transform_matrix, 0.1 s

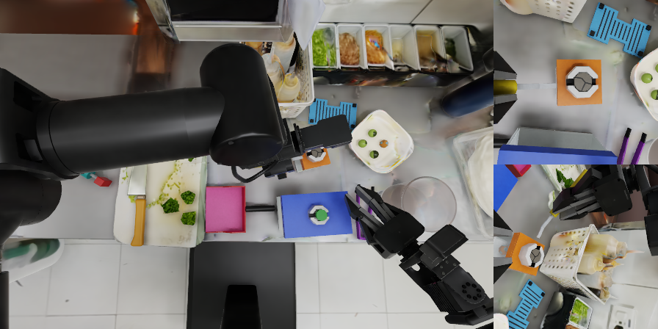R 296 -240 198, 73 50 -47, 57 -82 1, 22. L 380 -91 164, 5 -27 -96, -97 -23 1, 16. Camera 293 -6 707, 14 -1 -99, 0 -100 1
right matrix: 0.380 0.569 0.730 0.296 0.271 -0.823 0.500 -0.240 0.884 0.008 -0.467 0.198; gripper: 0.022
left matrix: 0.228 -0.972 0.051 0.380 -0.935 -0.233 -0.268 -0.091 0.272 0.014 -0.962 0.164; gripper: 0.016

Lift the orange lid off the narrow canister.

right matrix: 0.344 0.621 0.704 0.309 0.304 -0.783 0.542 -0.239 0.889 0.028 -0.458 0.207; gripper: 0.025
left matrix: 0.226 -0.973 0.052 0.382 -0.936 -0.232 -0.264 -0.095 0.269 0.011 -0.963 0.162; gripper: 0.000
